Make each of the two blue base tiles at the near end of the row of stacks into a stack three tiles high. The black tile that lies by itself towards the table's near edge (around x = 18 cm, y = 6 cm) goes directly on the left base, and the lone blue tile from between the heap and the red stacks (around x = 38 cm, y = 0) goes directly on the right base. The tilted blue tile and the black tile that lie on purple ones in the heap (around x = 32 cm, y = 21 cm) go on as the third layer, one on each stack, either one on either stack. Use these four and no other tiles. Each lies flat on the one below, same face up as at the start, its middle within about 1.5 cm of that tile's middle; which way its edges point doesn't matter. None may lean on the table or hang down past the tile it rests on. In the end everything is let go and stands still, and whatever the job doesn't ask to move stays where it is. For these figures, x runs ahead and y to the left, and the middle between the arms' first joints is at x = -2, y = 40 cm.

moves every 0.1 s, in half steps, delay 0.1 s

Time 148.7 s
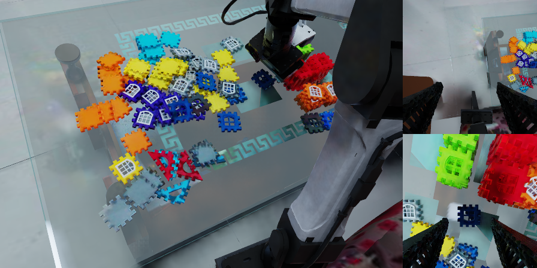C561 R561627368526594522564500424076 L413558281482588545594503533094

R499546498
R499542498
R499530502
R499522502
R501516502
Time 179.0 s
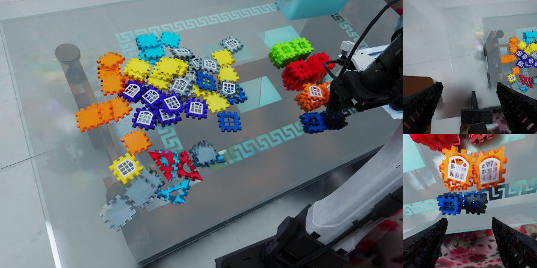C561 R599620337497600496597504523079 L413558281482588545594503534094

R502452499507506496500
R502452501507506496500
R502458501507506496500
R502474501
R499494496
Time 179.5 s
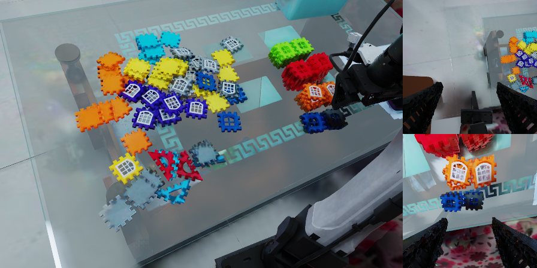C561 R599613338499600500598501521079 L413558281482588545594503534094

R499504496
R500506500
R502504499
R502504499
R502504499
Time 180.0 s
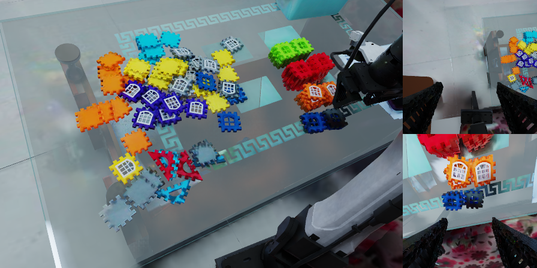C561 R599613337499600499598501520079 L413558281482588545594503534094

R502504499
R500504500
R500504500
R500504500
R502504499
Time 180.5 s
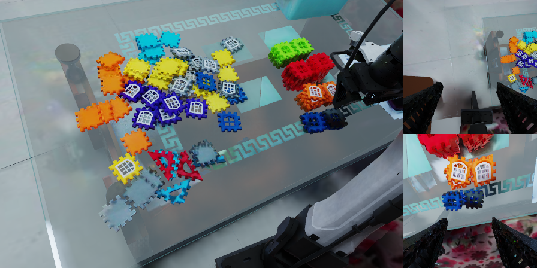C561 R599613337499600499598501520079 L413558281482588545594503534094

R500504500
R500504500
R500504500
R500504500
R500504500
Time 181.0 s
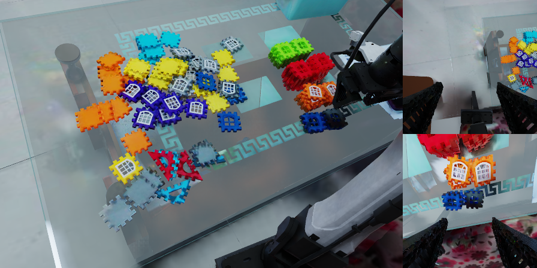C561 R599613337499600499598501520079 L413558281482588545594503534094

R500504500
R500504500
done
